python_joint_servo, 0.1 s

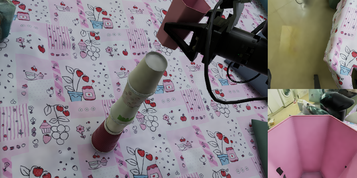R joints -6 73 115 -62 -28 -1, 303 -183 525, 87 38 -30, 36 -92 -14, 66. L joints 14 76 98 -84 6 10, 269 277 322, 46 1 -89, 3 -100 0, 98. Camera 76 199 846, 32 -53 -79, -50 -80 33
right.servo_j([-0.096, 1.281, 2.013, -1.077, -0.483, -0.023])
right.gripper.move(0.066)
left.servo_j([0.241, 1.327, 1.704, -1.474, 0.101, 0.182])
left.gripper.move(0.098)

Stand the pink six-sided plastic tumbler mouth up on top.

right.servo_j([-0.086, 1.237, 1.904, -1.013, -0.557, -0.139])
right.gripper.move(0.064)
